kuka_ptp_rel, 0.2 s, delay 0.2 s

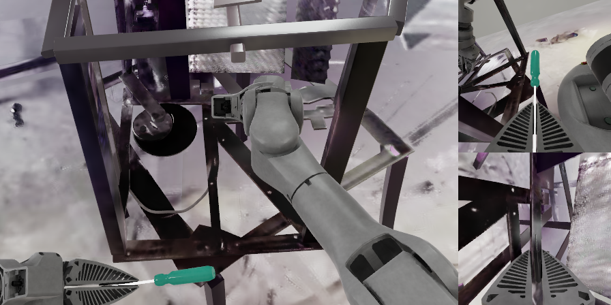R joints -10 5 -35 -46 -70 -30 41, 772 -67 580, 68 -4 -73, 73 1 68, 18. L joints 74 63 3 -101 -16 -19 -52, 370 171 609, 24 -78 -58, -96 -8 -28, 4. Camera 52 17 1448, 56 -1 -83, -2 -100 0

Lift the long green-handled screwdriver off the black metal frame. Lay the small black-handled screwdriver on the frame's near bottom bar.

R: PTP_REL {A1 -2.54, A2 -1.87, A3 -0.87, A4 -7.47, A5 -2.03, A6 -1.98, A7 4.31}
R: GRIP(0.0)
L: PTP_REL {A1 -0.68, A2 0.22, A3 -0.33, A4 4.32, A5 -0.65, A6 -3.60, A7 -2.15}
L: GRIP(0.0)
